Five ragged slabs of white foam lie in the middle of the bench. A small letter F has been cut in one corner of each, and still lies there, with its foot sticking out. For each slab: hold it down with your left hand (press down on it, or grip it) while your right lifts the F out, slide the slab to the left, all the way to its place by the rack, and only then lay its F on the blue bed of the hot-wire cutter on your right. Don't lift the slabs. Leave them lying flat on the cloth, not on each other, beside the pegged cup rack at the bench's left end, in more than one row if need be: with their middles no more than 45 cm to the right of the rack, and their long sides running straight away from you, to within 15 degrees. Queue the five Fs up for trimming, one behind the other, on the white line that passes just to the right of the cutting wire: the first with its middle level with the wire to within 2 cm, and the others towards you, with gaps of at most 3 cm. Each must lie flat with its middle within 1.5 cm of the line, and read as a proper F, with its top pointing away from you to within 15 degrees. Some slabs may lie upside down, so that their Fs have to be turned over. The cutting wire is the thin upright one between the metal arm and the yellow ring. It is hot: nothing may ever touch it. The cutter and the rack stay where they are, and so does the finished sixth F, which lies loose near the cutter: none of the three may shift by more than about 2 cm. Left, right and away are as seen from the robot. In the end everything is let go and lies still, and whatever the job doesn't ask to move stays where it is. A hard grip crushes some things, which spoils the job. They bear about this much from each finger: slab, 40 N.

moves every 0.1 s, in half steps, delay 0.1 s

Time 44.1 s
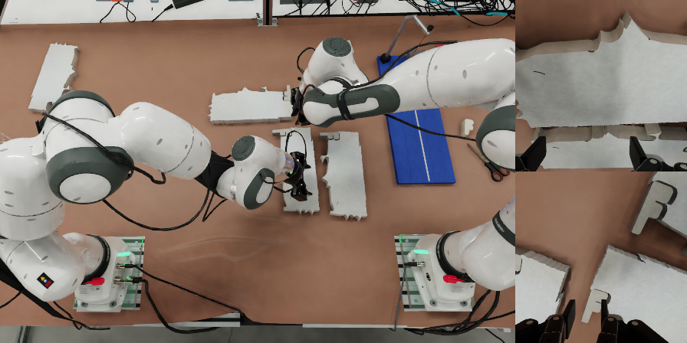C571 R526738382482598499533505406032e608607312 L541745328556583501501498600089e425619307

R408546496488538508500 L526546507496492494500
R430554505492532508500 L518536508498492494500
R462550511496522504500 L516528508498494494500
R484540514498516502500 L514524506500496494500
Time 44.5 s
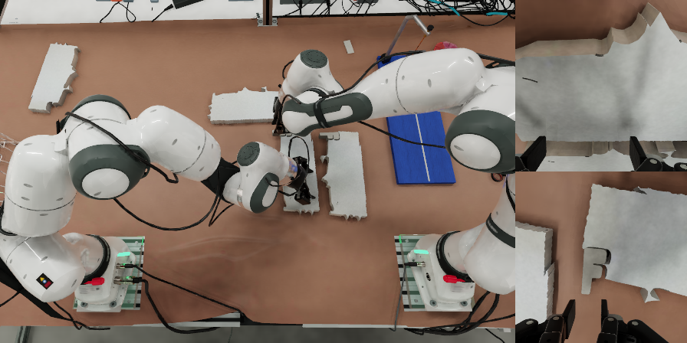C571 R511746378477597497516501401032e600614316 L543752328556583501499500600089e428625310

R498516514498510500500 L514522506500496494500
R504496512498508500500 L514522506500496494500
R504484512498506500500 L512516506500496494500
R504480508 L512512506500496494500
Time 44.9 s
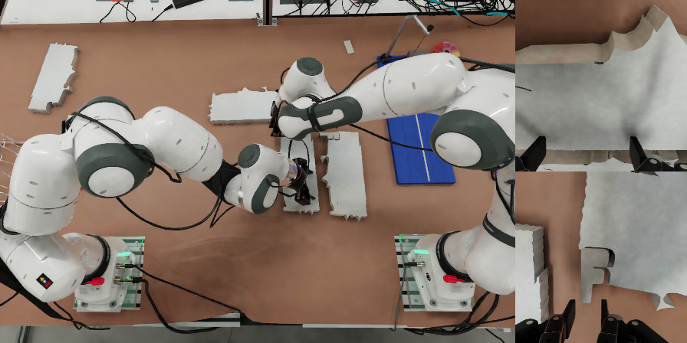C571 R509752379476597497513500401032e597619318 L543754328557582501498500600089e429628311

R506482506 L510512506498496494500
R508484504 L510512504498496494500
R508484504 L510512504498496494500
R510486502 L510512504500496494500
